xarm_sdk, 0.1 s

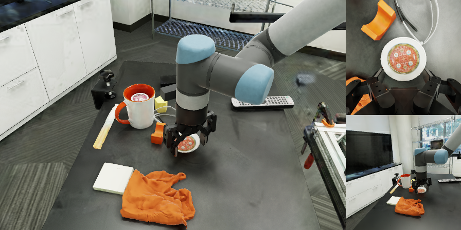R 468 -106 32, 0 0 -100, -87 -50 0, 78. Camera 487 404 577, 4 -76 -65, -100 -6 1
arm.set_servo_cartesian([467.5, -106.3, 32.5, 179.8, 0.2, -59.9])
arm.set_gripper_position(777)

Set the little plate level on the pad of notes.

arm.set_servo_cartesian([466.5, -106.3, 73.5, 179.8, 0.2, -59.9])
arm.set_gripper_position(676)
